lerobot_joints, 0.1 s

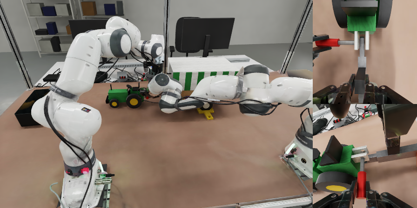R joints -92 -79 125 -60 17 150 80, 527 205 109, 71 17 -69, -4 -96 -27, 18. L joints -29 40 -8 -79 5 119 -122, 608 128 145, -1 1 -100, 100 -5 -1, 19. Camera -546 287 723, 84 -11 -53, -13 -99 1
{"right_j1.pos": -91.7, "right_j2.pos": -78.8, "right_j3.pos": 125.1, "right_j4.pos": -59.5, "right_j5.pos": 17.1, "right_j6.pos": 150.3, "right_j7.pos": 79.5, "right_grip.pos": 21, "left_j1.pos": -28.6, "left_j2.pos": 39.6, "left_j3.pos": -7.5, "left_j4.pos": -78.8, "left_j5.pos": 4.8, "left_j6.pos": 119.1, "left_j7.pos": -122.4, "left_grip.pos": 22}

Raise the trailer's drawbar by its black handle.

{"right_j1.pos": -91.7, "right_j2.pos": -78.8, "right_j3.pos": 125.1, "right_j4.pos": -59.5, "right_j5.pos": 17.1, "right_j6.pos": 150.3, "right_j7.pos": 79.5, "right_grip.pos": 0, "left_j1.pos": -30.1, "left_j2.pos": 39.9, "left_j3.pos": -6.9, "left_j4.pos": -76.3, "left_j5.pos": 6.4, "left_j6.pos": 116.3, "left_j7.pos": -124.0, "left_grip.pos": 0}
